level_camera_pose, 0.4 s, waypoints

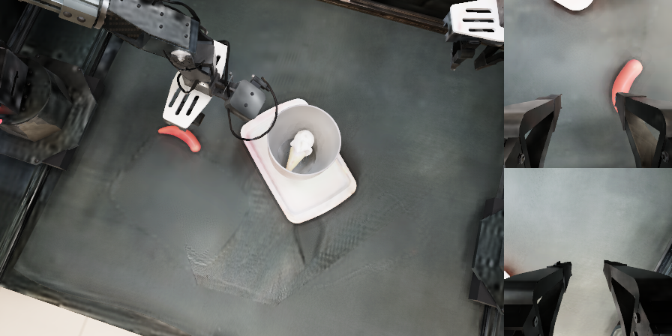R 346 570 314, 0 100 0, 100 0 -4, 30. L -95 659 279, -1 100 0, -42 -1 -91, 50. Camera 734, 0 97 24, 100 0 0
R586643329500600500600500496030 L476665320499600500458499409050

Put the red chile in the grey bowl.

L475669320499600500454500411050
